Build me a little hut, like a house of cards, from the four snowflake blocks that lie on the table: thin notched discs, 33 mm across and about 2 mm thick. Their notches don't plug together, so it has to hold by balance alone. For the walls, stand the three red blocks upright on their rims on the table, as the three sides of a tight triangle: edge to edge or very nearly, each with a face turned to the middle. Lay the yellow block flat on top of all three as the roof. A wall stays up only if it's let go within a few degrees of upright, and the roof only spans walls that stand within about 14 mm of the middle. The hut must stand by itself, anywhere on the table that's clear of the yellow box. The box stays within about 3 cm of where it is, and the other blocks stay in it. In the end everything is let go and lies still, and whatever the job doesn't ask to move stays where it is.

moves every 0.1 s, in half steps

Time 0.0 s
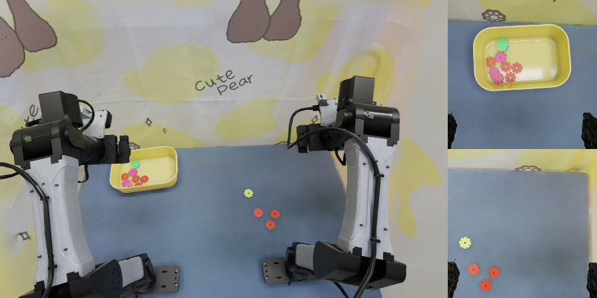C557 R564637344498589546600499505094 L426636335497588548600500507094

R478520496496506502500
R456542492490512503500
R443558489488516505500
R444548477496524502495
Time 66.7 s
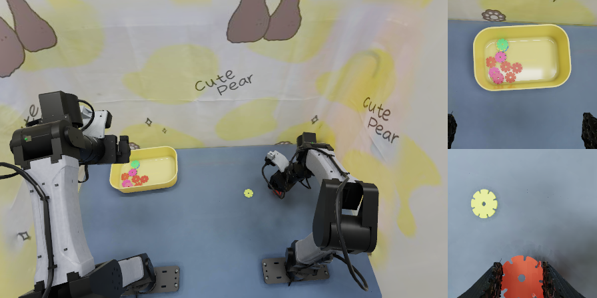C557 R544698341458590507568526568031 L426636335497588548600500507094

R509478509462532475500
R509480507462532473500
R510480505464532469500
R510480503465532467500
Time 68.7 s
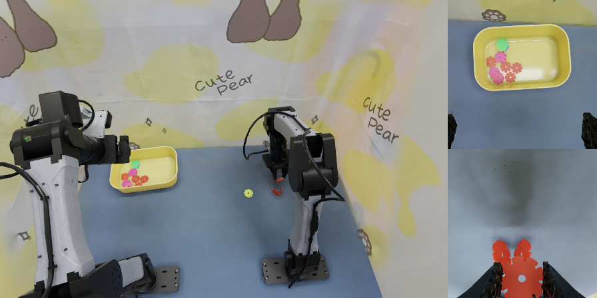C557 R552700347513592462598493519031 L426636335497588548600500507094

R485502493
R485500493
R485500493
R485500493
R485500493
R485498493
R485500493
R485500493
R485498493
R485500493
R485498493
R485498493
R485500493
R485500493
R487512491492506503500
R487522489488508503500
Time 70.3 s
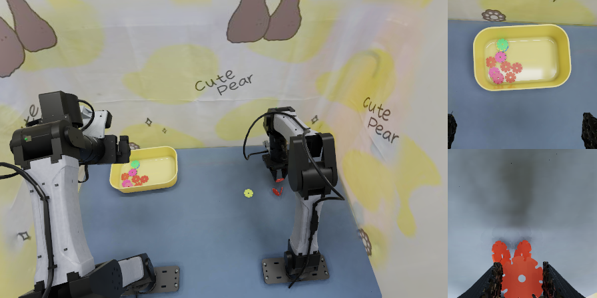C557 R552701347513591461598493519031 L426636335497588548600500507094

R489528489486510503500
R487518491490508503500
R487510493494508503500
R486508495494506503500
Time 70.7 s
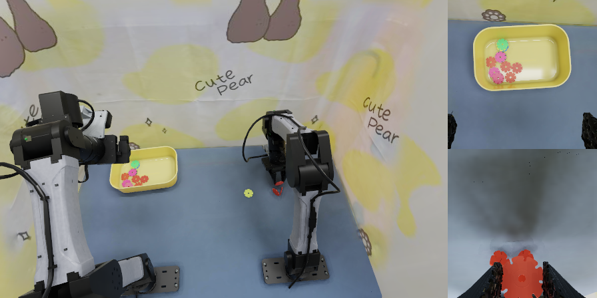C557 R552704346514589456598493518031 L426636335497588548600500507094

R489512493492506503500
R489516491490506503500
R489514493492506503500
R489510493494506503500
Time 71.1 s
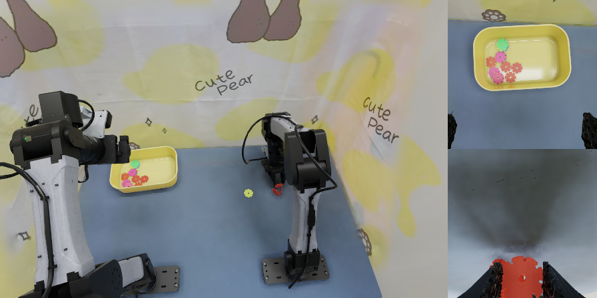C557 R552707344514587452598494518031 L426636335497588548600500507094

R488504495496506504500
R488500497498506504500
R486498497498506504500
R486498497498506504500
R488498497498506504500
R486498497498506504500
R486498497498506504500
R488498497498506504500
R488498497498506504500
R486498497498506504500
R486498497498506504500
R488498497498506504500
R486498497498506504500
R488498497498506504500
R486498497498506504500
R482498497498506506500
R478500496497508508500
R478500496497508508500
